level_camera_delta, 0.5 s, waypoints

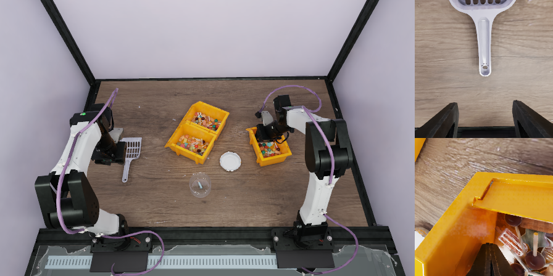R 187 928 554, -50 86 12, 84 45 30, 0. L -330 831 405, 0 100 -2, 100 0 1, 45. Camera 965, -1 86 52, 100 1 0

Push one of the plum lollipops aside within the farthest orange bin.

R501498501501501499500 L500500500
